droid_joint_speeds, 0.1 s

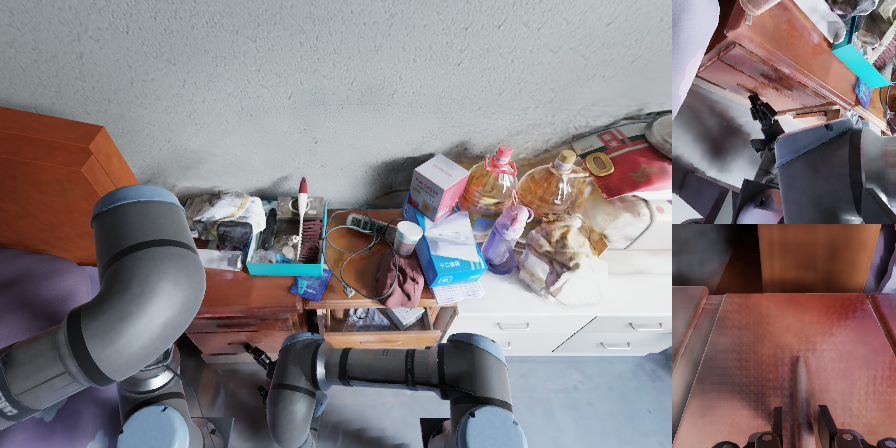R joints -9 -200 -71 90 64 -90, 348 289 90, 58 82 -1, 0 1 100, 27. L joints 29 -68 -114 -128 82 98, 81 508 640, 43 -49 -76, 25 -74 62, 88. Camera -98 -43 1299, 64 2 -77, 1 -100 -2

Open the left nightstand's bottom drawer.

[0.01, -0.01, 0.00, 0.02, -0.01, 0.03, 1.00, 0.00, 0.00, 0.00, 0.00, 0.00, 0.00, 0.00]
